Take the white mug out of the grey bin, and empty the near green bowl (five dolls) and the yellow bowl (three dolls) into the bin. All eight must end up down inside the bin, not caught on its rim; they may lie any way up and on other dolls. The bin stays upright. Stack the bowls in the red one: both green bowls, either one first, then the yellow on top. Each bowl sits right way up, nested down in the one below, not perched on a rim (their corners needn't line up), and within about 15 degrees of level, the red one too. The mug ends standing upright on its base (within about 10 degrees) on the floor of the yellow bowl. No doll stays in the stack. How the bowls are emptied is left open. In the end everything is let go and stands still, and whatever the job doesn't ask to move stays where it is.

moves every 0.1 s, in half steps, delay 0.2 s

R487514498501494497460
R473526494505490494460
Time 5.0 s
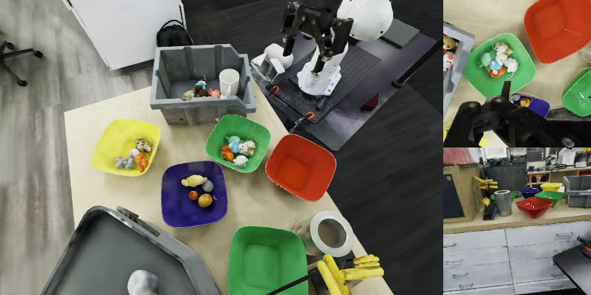C564 R545589343498596472553477418088e628532450

R453546490507482489460
R436560485508476487464
R440548481507478487474
R436548476506476486484
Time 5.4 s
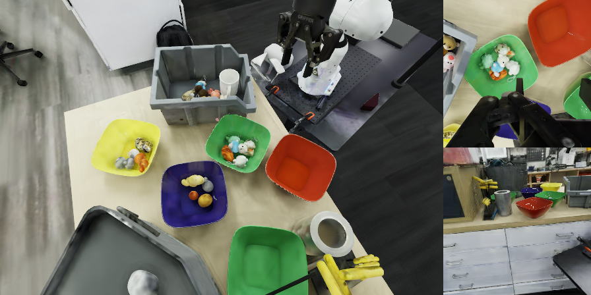C564 R543593344501597474556478420059e625531448

R435548473507474483494
R432550471507472481500
R448536475505478484500
R446538475507476483500
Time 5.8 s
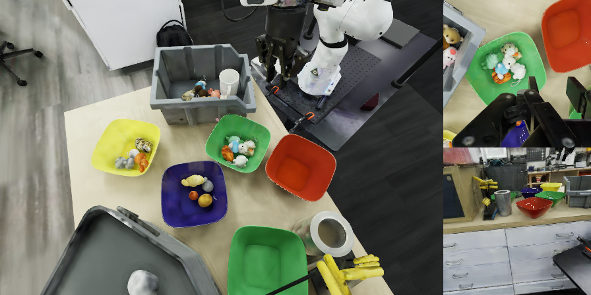C564 R533602343508597478563478425038e615529440

R444540476507474483500
R438546476508470481500
R448534476505478484500
R444540476507476483500
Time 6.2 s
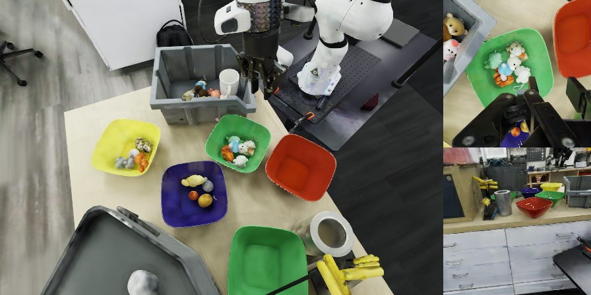C564 R525610341516597484569477432038e605528430

R440542475507476481500
R433548475508472481500
R443536478505478484500
R439542480505478484500
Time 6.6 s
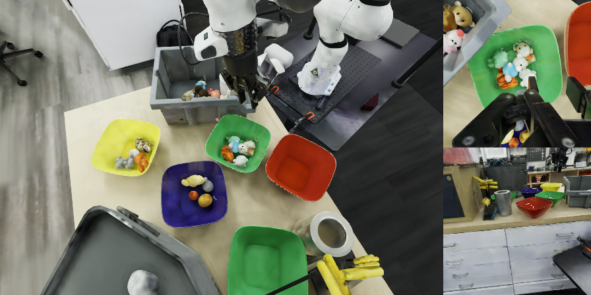C564 R519617340523597489574475437038e596530421

R436544483505478484500
R427548483507476481500
R441534485503482484500
R436540489504482486500
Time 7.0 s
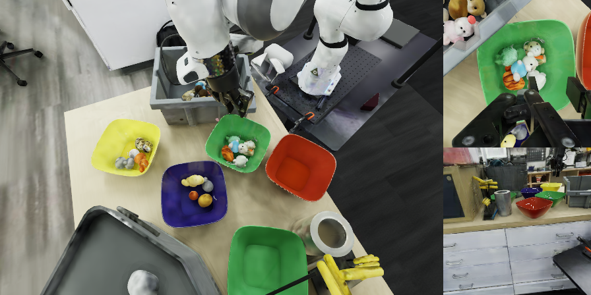C564 R511626338530595497579473445038e584535410

R434544491504482486500
R429548495504482486500
R442536495503486489500
R443536499503488491500
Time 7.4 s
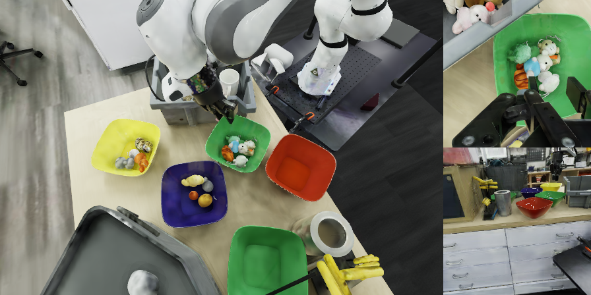C564 R503634338536593502582470451038e574542403

R450530501501488491500
R453524502502490493500
R457520503502490493500
R463512503501492496500
